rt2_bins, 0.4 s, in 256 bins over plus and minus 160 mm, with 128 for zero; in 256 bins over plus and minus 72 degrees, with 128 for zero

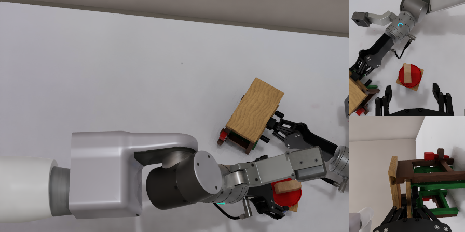R 521 -105 96, 33 94 1, 0 1 -100, 7. L 375 -116 173, 22 -60 -77, -94 -34 0, 71. Camera 188 36 993, 33 5 -94, 16 -99 0

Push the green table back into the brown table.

0 132 135 128 128 128 128 255 128 128 128 128 128 128 6
